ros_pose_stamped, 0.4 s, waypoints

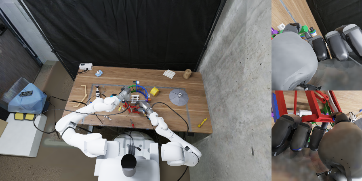R 436 13 138, 5 51 -86, -99 11 0, 15, tips -69 -151 228, -67 -173 228, -31 -138 134, -12 -143 127, 7 -146 125. L 497 125 304, 74 45 -50, 52 -85 0, 11, tips -48 160 217, -49 181 218, -18 147 127, 0 153 117, 17 159 112. Camera -125 -11 1378, 51 2 -86, 5 -100 1
right_pose: {position: {x: 0.4361, y: 0.0129, z: 0.1379}, orientation: {x: -0.644, y: 0.717, z: 0.181, w: 0.199}}
right_gripper: {position: 0.0149}
right_thumb: {thumb_x: -0.0686, thumb_y: -0.1505, thumb_z: 0.2277}
right_index: {index_x: -0.0667, index_y: -0.1730, index_z: 0.2282}
right_middle: {middle_x: -0.0306, middle_y: -0.1376, middle_z: 0.1344}
right_ring: {ring_x: -0.0122, ring_y: -0.1426, ring_z: 0.1270}
right_little: {little_x: 0.0066, little_y: -0.1460, little_z: 0.1254}
left_pose: {position: {x: 0.4972, y: 0.1247, z: 0.3043}, orientation: {x: -0.833, y: -0.236, z: -0.482, w: 0.133}}
left_gripper: {position: 0.0114}
left_thumb: {thumb_x: -0.0480, thumb_y: 0.1597, thumb_z: 0.2166}
left_index: {index_x: -0.0489, index_y: 0.1807, index_z: 0.2181}
left_middle: {middle_x: -0.0178, middle_y: 0.1470, middle_z: 0.1266}
left_ring: {ring_x: -0.0004, ring_y: 0.1529, ring_z: 0.1171}
left_little: {little_x: 0.0172, little_y: 0.1589, little_z: 0.1121}

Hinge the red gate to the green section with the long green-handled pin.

right_pose: {position: {x: 0.4424, y: 0.0093, z: 0.1385}, orientation: {x: -0.643, y: 0.718, z: 0.179, w: 0.199}}
right_gripper: {position: 0.0000}
right_thumb: {thumb_x: -0.0687, thumb_y: -0.1503, thumb_z: 0.2278}
right_little: {little_x: 0.0066, little_y: -0.1462, little_z: 0.1253}
left_pose: {position: {x: 0.4971, y: 0.1247, z: 0.3043}, orientation: {x: -0.833, y: -0.237, z: -0.482, w: 0.133}}
left_gripper: {position: 0.0000}
left_index: {index_x: -0.0489, index_y: 0.1806, index_z: 0.2181}
left_ring: {ring_x: -0.0004, ring_y: 0.1529, ring_z: 0.1173}
